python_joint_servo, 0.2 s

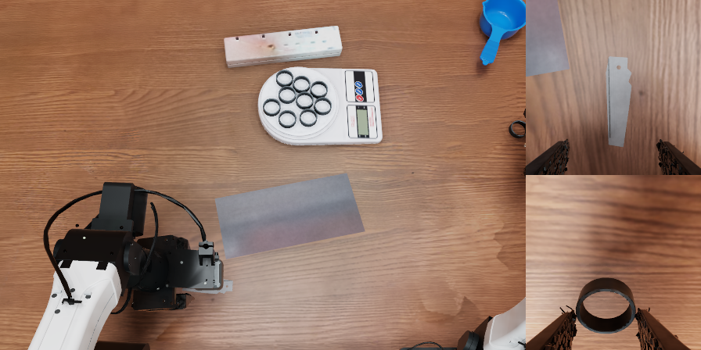R joints -27 113 79 -58 -1 -30, 311 -415 50, -4 1 -100, 4 -100 -1, 31. L joints -4 64 31 -56 23 86, 144 174 71, 0 -39 -92, -100 0 -1, 50. Camera 21 46 901, 33 1 -94, -2 -100 -1
right.servo_j([-0.469, 1.969, 1.378, -1.015, -0.019, -0.530])
right.gripper.move(0.031)
left.servo_j([-0.069, 1.112, 0.545, -0.973, 0.394, 1.494])
left.gripper.move(0.050)

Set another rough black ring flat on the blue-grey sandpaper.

right.servo_j([-0.286, 1.803, 1.220, -0.992, -0.017, -0.378])
right.gripper.move(0.000)
